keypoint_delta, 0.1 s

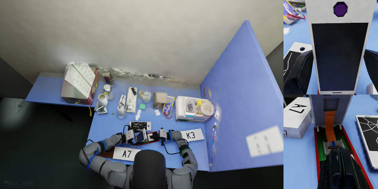R 81 975 228, -96 29 1, 1 0 100, 0. L 7 925 217, 93 32 18, 20 -2 -98, 64. Camera 1026, 1 87 50, 100 -2 0

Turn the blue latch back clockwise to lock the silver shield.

R500501500500500498500500498 L507491501496507513500504490
